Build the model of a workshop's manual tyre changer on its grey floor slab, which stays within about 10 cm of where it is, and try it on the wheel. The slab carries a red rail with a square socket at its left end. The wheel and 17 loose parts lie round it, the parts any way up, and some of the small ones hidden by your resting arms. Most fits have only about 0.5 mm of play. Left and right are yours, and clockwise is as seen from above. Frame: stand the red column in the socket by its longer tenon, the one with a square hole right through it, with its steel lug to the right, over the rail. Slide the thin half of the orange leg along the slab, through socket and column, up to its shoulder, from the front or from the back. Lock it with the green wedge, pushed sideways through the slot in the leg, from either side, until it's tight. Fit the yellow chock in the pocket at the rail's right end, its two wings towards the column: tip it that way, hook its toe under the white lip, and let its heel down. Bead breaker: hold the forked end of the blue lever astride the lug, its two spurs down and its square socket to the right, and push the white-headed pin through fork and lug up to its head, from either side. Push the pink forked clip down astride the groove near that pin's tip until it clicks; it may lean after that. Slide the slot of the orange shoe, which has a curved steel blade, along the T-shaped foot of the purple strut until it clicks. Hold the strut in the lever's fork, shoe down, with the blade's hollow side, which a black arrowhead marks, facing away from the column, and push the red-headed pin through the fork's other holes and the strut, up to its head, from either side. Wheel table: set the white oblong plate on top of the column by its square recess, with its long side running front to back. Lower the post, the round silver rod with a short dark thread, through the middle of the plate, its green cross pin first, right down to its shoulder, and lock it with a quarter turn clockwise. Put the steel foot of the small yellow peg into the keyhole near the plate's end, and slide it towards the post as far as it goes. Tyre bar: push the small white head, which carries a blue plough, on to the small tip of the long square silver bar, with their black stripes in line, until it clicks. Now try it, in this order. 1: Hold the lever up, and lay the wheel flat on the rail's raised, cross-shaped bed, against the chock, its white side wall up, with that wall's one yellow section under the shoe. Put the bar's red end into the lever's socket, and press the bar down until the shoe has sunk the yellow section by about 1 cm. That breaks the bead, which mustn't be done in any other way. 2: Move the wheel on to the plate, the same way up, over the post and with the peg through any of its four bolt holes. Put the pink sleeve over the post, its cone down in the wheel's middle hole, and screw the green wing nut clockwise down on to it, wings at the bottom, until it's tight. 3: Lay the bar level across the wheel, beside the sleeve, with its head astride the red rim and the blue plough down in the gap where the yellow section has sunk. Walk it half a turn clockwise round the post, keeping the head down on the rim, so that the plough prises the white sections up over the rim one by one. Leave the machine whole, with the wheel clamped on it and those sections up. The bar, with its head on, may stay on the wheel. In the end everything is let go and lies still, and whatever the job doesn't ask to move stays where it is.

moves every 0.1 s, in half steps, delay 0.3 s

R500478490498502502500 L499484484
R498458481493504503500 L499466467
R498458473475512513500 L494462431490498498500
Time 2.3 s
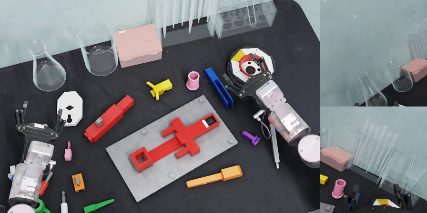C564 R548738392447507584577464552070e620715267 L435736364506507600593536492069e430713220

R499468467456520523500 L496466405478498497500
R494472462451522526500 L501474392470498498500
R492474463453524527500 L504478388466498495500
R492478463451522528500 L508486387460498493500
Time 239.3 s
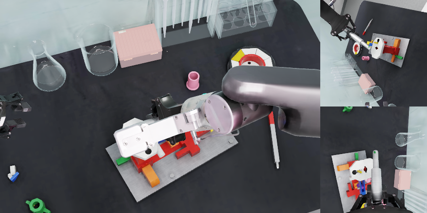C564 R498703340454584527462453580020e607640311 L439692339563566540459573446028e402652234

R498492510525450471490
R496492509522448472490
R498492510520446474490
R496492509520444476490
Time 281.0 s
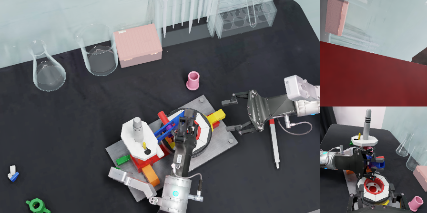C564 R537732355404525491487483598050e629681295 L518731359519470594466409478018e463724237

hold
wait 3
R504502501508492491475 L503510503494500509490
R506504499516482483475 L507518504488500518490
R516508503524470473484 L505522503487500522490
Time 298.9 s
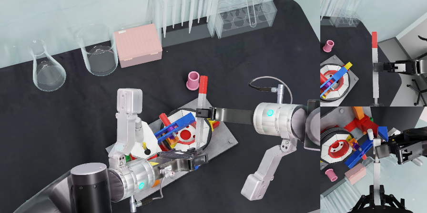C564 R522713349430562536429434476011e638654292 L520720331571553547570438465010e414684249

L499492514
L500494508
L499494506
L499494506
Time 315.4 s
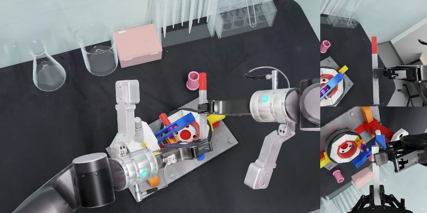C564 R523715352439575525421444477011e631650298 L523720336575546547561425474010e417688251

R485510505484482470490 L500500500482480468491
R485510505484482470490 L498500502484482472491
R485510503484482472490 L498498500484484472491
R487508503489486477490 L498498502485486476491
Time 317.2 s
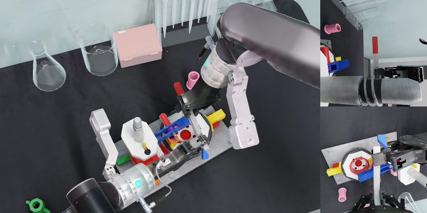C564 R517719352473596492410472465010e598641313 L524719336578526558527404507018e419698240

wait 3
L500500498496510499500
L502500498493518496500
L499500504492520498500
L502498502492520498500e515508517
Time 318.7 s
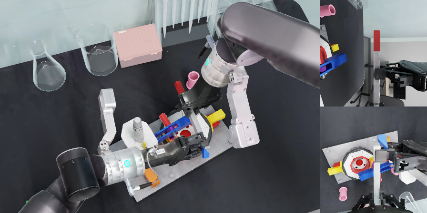C564 R517719352473596493410472465011e598641313 L524719335589528535527404510010e422698247

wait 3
R498500498
R499500496 L500500502
R501500496
R499500496 L497500505
R499500494 L497500505e513518495
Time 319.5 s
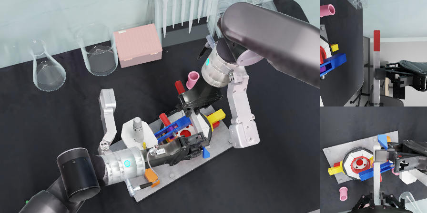C564 R518719352474596493410473465011e598641313 L524719335589528535526404510010e422698247

R499500494 L497500505e518522494
R501500496 L499498506
R499500496 L497500505
R499500494 L496500507
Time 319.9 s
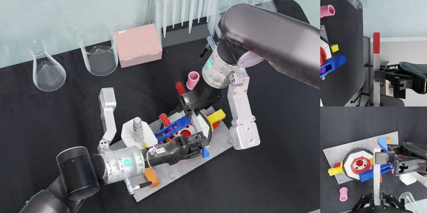C564 R518719352474596493410473465011e599641313 L524719336589528535526404509010e423699247

R500500492 L494500507e513514497
R498500491 L494500509e515518497
R498500491 L494500511
R498502489 L491500512
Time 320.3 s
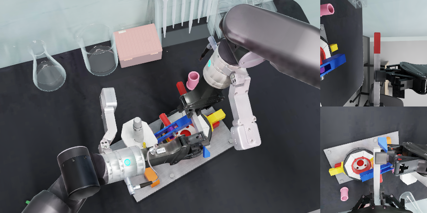C564 R518719352474596493410473466010e600641313 L525719336590528534526404509010e425701246

R499502487 L491500512
R496502489 L489500512
R496502489 L489500514e509508498
R494502489 L489500514e509508498
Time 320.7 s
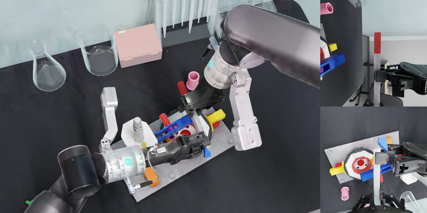C564 R519719352474596494410473466010e600641313 L525719336590527534526404509010e426703246

R496502489 L489500514
R496502489 L489502512
R494502489 L489502512
R494502489 L489500512
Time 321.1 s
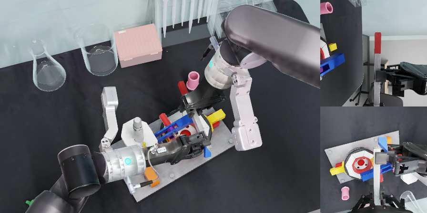C564 R519719352474596494410473466010e600641313 L525719336590527533526404509010e427704245

R494502489 L489500512
R494502490 L490502510
R493502494 L492502507
R493502496 L493502503
R492504498 L494502499
R494502501 L497502497e510514490
R493502503 L499500496e514518491
L503500497
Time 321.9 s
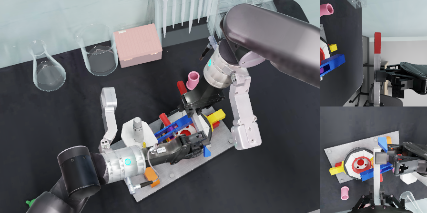C564 R518719352474596493410473465010e599641313 L524719336590527535526404509010e428705244

L503500497
L503500495
L503500495
L503500495
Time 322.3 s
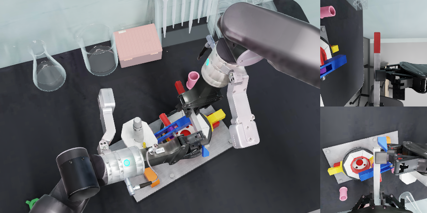C564 R517719352474596493410473465011e598641313 L524719336589528536526404510010e429707243

L503500497
L503500497
L503498497
R500498498 L502498498
R503498497 L502498500
L500498502500500500514
L499500504500500500509
L499500504500500500506
L497502505
L497502505
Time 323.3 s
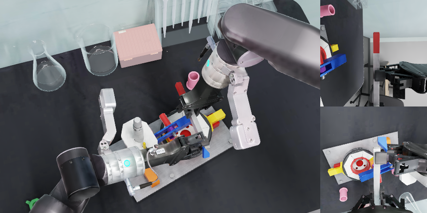C564 R518719352473596492410473465010e599641313 L524719335590528535526404509019e429707243

L495502505
L487500501
L480496498
L477494495e497506485
L479494493e501508484
L483494494
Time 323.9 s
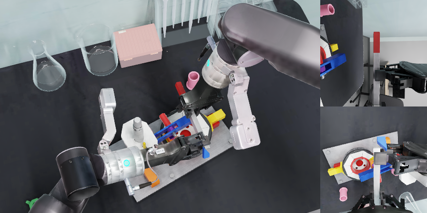C564 R518719352473596493410472465011e599641313 L523719335590528535526404509019e428707243

L485496493
L483498494
L483498494
L483496494
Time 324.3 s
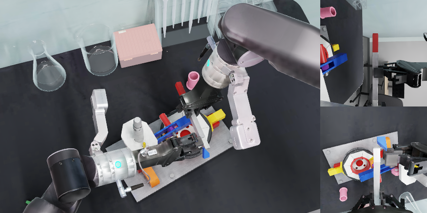C564 R518719352473596493410472465011e599641313 L520717334590527535526404509019e427707241

L489498496e504506491
L494500499e507510495
hold
hold
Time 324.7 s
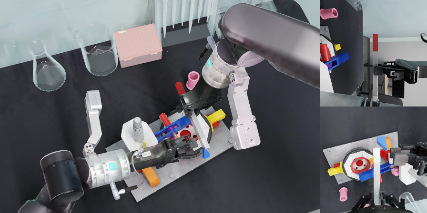C564 R518719352473596492410472465011e599641313 L517717333589528535526404509019e426706239

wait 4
R509500508508492500491 L477490491501498504500
R519500514515486499491 L454480484503498507500
R523506517525470497491 L413486475512492521500
R524514520535458497491 L389494466517490534500
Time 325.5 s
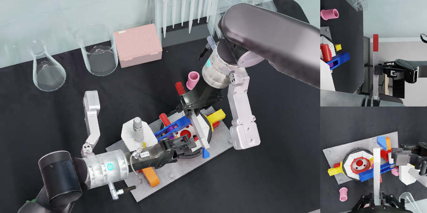C564 R518719353474596495411474463011e600642313 L516716332589528535527404509019e425706236

R522518513534454495491 L379498464520488541500
R524520513535454491491 L381502464523486544500
R523520515534454487491 L410504470521488537500
R526522514530454484491e518506494 L440504477516490532500
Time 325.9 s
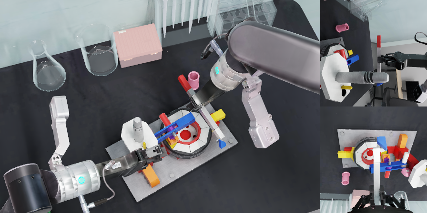C564 R524721358476597511424489435010e606645312 L496714326579542544546411501019e415697226

R525524516525454479491e505486495 L472502486508496518500
R532522521524452474491 L493500494
R530522523517450471491
R530524521509450467491e461432502
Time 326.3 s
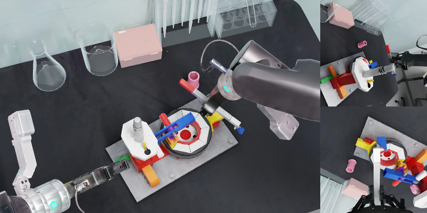C564 R529725362481595527452515414011e610648311 L482714322565552555565424495019e408688215

R529520527503450466491e440422501
R534516530497450465491
R532514530491452467491
R527516526486452468491
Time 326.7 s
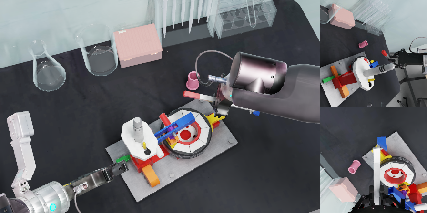C564 R534730365489595528487526404011e605641311 L482714322565552555565424494019e408687214

R522516523484452472491
R516518520481452475491
R502520511485466483491
R488520499490480490491
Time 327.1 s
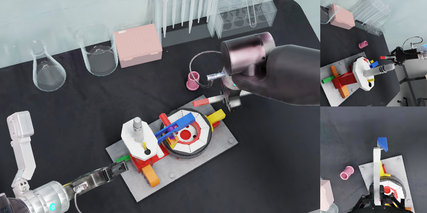C564 R539734370503599515533513407011e590633312 L482714322565552555565424494019e408687214

R487512495495490495491
R496506501 Le505508497
Le505508497
hold
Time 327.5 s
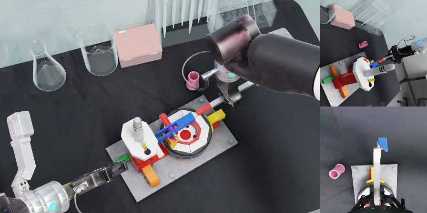C564 R538737370509599508550502413011e582635313 L482714322565552555565424494019e408687214

hold
hold
hold
hold
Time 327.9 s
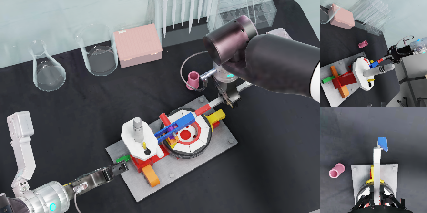C564 R538737370510599508550502414011e581636314 L482714322565552555565424494019e408688214

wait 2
R500500500498500500491
R500500498496498499491
R497500497
R495500497
R495500497
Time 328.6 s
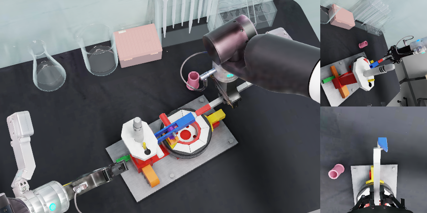C564 R539737370510599507551501414011e581636314 L482714322565552555565424494019e408688214

R493500494
R491500494
R491500494
R493500494
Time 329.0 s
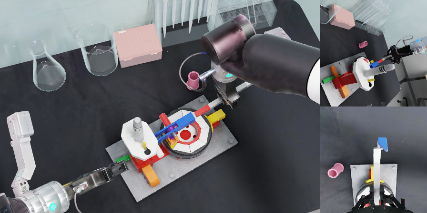C564 R538737370510599507551501414011e580636314 L482714322565552555565424494019e408688214

R493502494
R487502493
R484502490
R486500491
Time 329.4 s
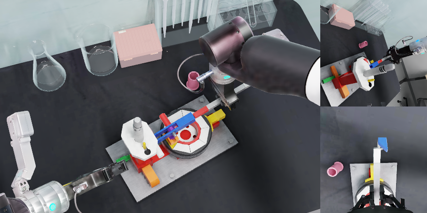C564 R537737369510599507551501414011e580636314 L482714322565552555565424494019e408688214

R488500491
R485502493
R485502493
R486502491
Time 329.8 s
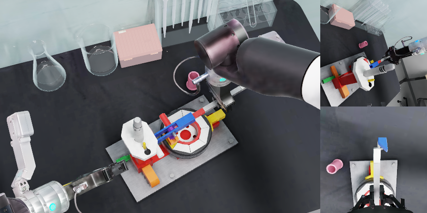C564 R535738368510599507551501414011e578636314 L482714322565552555565424494019e408688214

R486500491
R486500491
R486500491
R484502490
